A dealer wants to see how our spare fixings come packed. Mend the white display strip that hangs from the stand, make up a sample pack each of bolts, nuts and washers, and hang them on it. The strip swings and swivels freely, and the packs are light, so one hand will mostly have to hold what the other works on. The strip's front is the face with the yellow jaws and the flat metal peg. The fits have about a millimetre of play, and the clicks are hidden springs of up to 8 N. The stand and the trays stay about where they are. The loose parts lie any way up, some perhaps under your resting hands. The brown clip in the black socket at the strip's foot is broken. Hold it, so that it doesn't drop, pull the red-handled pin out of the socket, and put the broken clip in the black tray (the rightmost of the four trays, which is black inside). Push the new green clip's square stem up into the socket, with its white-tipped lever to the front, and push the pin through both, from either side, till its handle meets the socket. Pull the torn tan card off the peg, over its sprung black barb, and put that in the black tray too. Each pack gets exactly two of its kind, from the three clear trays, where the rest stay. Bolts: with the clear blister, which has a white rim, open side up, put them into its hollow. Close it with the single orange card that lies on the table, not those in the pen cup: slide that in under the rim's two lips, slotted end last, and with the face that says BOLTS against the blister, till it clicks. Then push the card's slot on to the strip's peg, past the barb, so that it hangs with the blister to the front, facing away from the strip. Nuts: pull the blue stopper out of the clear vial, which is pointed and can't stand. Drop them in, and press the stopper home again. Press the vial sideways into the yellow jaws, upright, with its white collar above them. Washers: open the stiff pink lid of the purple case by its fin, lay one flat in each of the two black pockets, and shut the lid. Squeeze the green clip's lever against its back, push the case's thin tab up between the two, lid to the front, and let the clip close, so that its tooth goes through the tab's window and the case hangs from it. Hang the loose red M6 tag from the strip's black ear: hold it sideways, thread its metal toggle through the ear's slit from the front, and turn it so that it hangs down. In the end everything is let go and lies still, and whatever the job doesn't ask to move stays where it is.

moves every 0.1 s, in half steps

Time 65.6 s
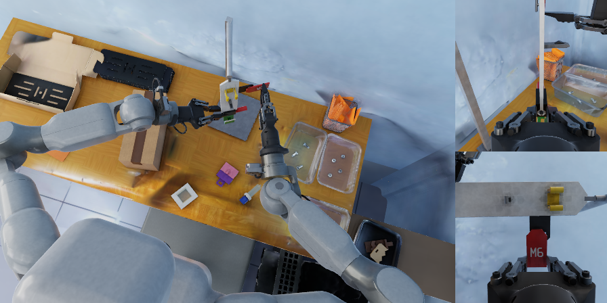C573 R525732369488494599502400494033e590705229 L501769364586546523525502403018e353727318

R500506500492504526490
R498514501488500544490
R496522499484496558490
R491526499479496573490
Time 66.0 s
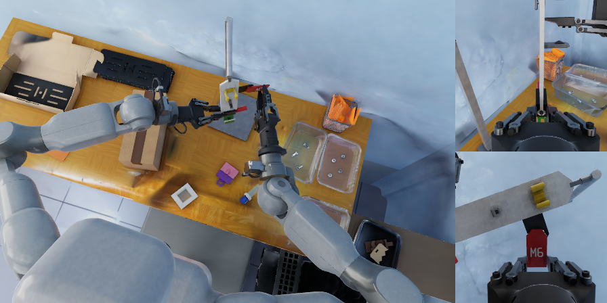C573 R525735369488500599538407505033e590707228 L501769364586546523525502403018e353727318

R486530496474496585490
R479528495473496588490
R477526493475496587490
R477518493478498577490
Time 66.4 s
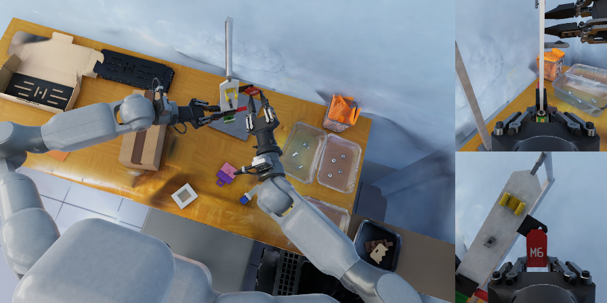C573 R520740368482510598584450520033e590708226 L501769364586546523525502403018e353727318

R478514493480498566490
R481508494484498552490
R485506494486498541490
R490502495491498529490
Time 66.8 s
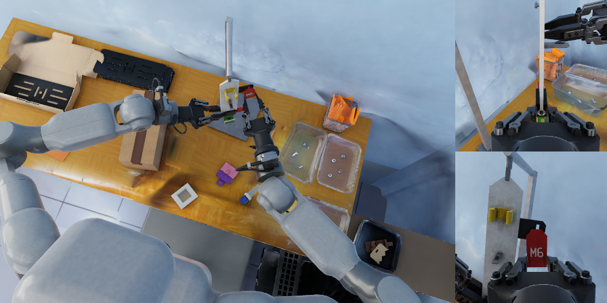C573 R517742367477513596596486525033e590709225 L501769364586546523525502403018e353727318

R492500496495500521490
R495502498498500511490
R496502499498500507490
hold
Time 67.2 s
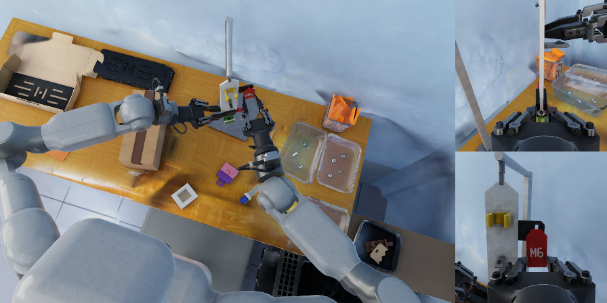C573 R516742367476513596597494525033e590709225 L501769364586546523525502403018e353727318

hold
hold
hold
R499502498500500500516
R501502497500500500516
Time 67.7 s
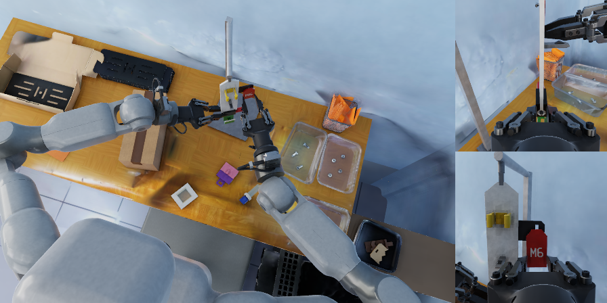C573 R516742367476513596597495525038e590709224 L501769364586546523525502403018e353727318

R504498482500500500514
R509496465500500500505
R518494435
R526494415 Le498486505
